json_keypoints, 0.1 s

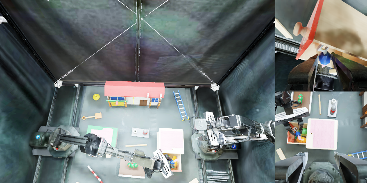R -4 -302 341, 0 45 -89, 100 2 1, 45. L -124 -217 94, 9 -59 -81, 90 40 -19, 23. Camera -216 4 1238, 43 -1 -90, 2 -100 2
{"right": {"points": [-4.2, -355.7, 448.7, -37.0, -302.5, 341.2, 28.1, -301.5, 341.6]}, "left": {"points": [-134.7, -146.2, 190.9, -105.1, -208.1, 90.2, -143.5, -225.2, 98.5]}}

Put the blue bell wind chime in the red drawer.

{"right": {"points": [-4.2, -355.5, 448.7, -37.1, -302.5, 341.2, 28.2, -301.5, 341.5]}, "left": {"points": [-134.8, -145.3, 193.7, -99.4, -204.7, 91.7, -149.3, -226.9, 102.5]}}
